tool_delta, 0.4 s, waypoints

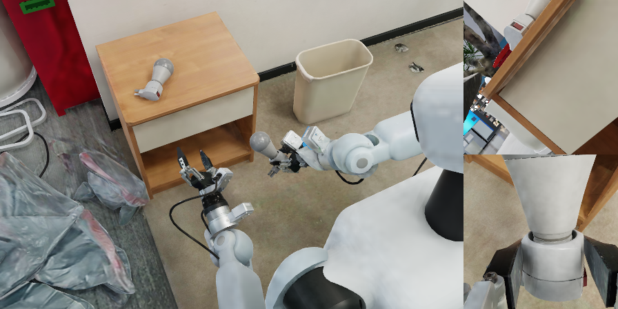R 134 1070 726, -52 72 46, 51 -17 84, 44. L -110 1002 708, -41 -24 88, 51 74 44, 101. Camera 1393, 0 82 57, 100 -1 0

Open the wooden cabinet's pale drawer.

R595509458491534464456 L489538519510507535500
